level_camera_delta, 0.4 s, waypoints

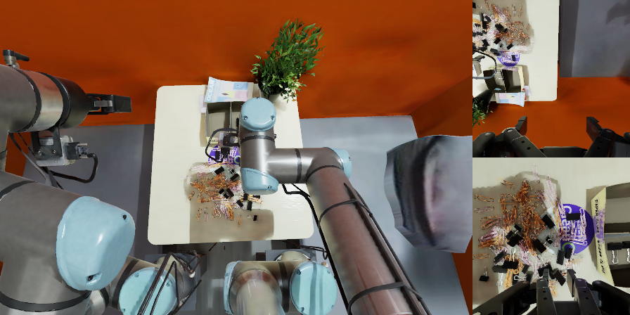R 51 775 247, 0 100 0, 7 0 100, 31. L -256 448 254, -1 88 47, -100 0 -2, 88. Camera 871, 2 95 32, 100 -2 0

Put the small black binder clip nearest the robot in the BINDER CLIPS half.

R532542331500514500499
